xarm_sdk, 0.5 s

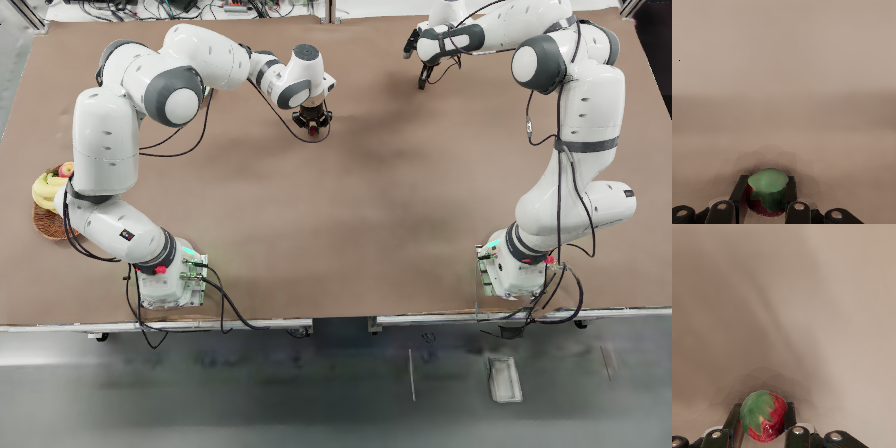R 655 -332 16, -2 0 -100, 90 -44 -2, 27. L 457 80 18, 0 1 -100, 0 -100 -1, 25. Camera -312 24 1131, 35 -1 -94, -3 -100 0
right.set_servo_cartesian([654.8, -331.6, 15.5, -178.7, 0.4, 64.1])
right.set_gripper_position(275)
left.set_servo_cartesian([456.6, 80.0, 17.8, -179.4, 0.2, 0.0])
left.set_gripper_position(249)

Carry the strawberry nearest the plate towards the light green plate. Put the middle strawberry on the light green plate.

right.set_servo_cartesian([665.2, -327.8, 8.2, -179.6, 0.2, 63.7])
right.set_gripper_position(0)
left.set_servo_cartesian([459.7, 80.6, 15.9, -180.0, 0.2, -0.4])
left.set_gripper_position(0)
